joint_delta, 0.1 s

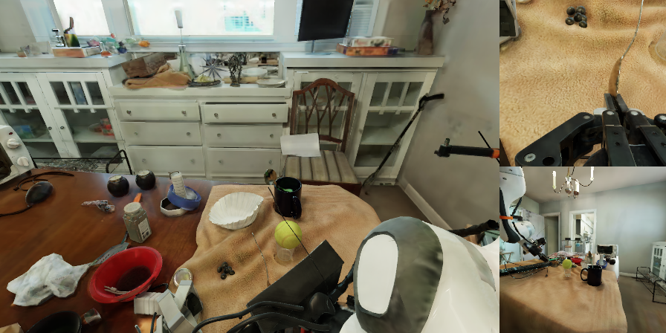R joints 26 24 20 -129 -80 127 -51, 468 290 64, 60 -37 -71, -39 -91 15, 5. Camera 382 530 511, 46 -73 -51, -85 -53 -1

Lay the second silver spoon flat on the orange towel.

R512508486521488493506495
